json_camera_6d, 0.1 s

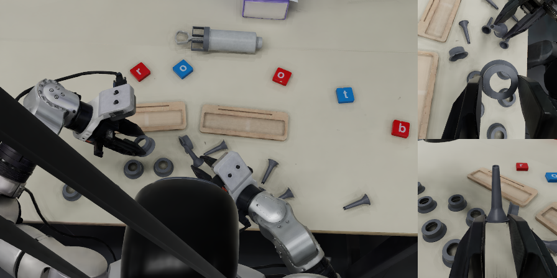R -15 46 933, -72 -47 51, 67 -67 32, 20. L -118 6 886, 74 36 57, 8 79 -61, 32. Camera 955, 0 -40 -91
{"right": {"position": [-0.015, 0.046, 0.933], "rotation": [-0.190, -0.576, -0.795, 0.672, -0.667, 0.322], "gripper": 0.020}, "left": {"position": [-0.118, 0.006, 0.886], "rotation": [0.668, -0.493, -0.558, 0.079, 0.792, -0.606], "gripper": 0.032}}

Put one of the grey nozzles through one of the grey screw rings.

{"right": {"position": [-0.034, 0.044, 0.924], "rotation": [-0.091, -0.509, -0.856, 0.654, -0.679, 0.334], "gripper": 0.009}, "left": {"position": [-0.097, -0.003, 0.877], "rotation": [0.686, -0.486, -0.541, 0.037, 0.766, -0.641], "gripper": 0.020}}
